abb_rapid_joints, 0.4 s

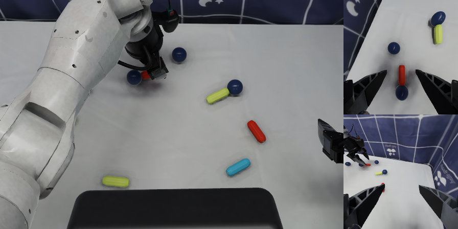R joints -117 -79 124 -134 -2 49 49, 356 -299 168, 79 23 -57, 28 -96 -1, 80. L joints 36 -88 -53 -43 40 41 -75, 558 40 47, 10 -24 -96, -93 -36 -1, 68. Camera -1 4 867, 47 0 -88, 1 -100 1
T_ROB_R: MoveAbsJ [-117.0,-79.2,124.2,-133.9,-2.0,48.9,48.7], vmax, fine, tool0;
T_ROB_R: g_MoveTo 79.6;
T_ROB_L: MoveAbsJ [35.6,-87.7,-53.1,-42.9,40.3,40.9,-74.9], vmax, fine, tool0;
T_ROB_L: g_MoveTo 67.8;

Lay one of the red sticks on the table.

T_ROB_L: MoveAbsJ [35.6,-89.2,-53.9,-38.2,39.6,38.4,-71.8], vmax, fine, tool0;
T_ROB_L: g_MoveTo 36.0;
